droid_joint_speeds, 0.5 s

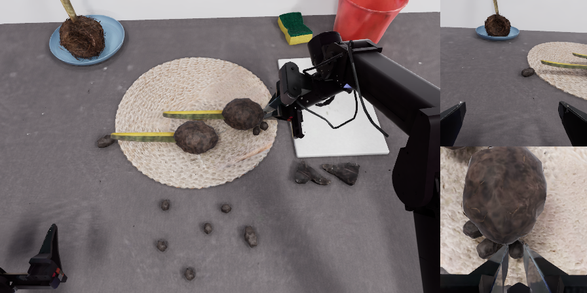R joints 8 146 125 -52 -38 -79, 527 -123 23, 12 65 -75, 99 -2 15, 14. L joints -1 2 0 -11 2 -3, 235 295 113, 97 -5 -24, -4 -100 6, 92. Camera 75 -4 602, 53 -1 -84, -3 -100 0

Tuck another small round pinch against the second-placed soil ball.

[0.00, -0.02, -0.05, 0.05, -0.01, -0.01, 0.68, 0.00, 0.00, 0.00, 0.00, 0.00, 0.00, 0.00]
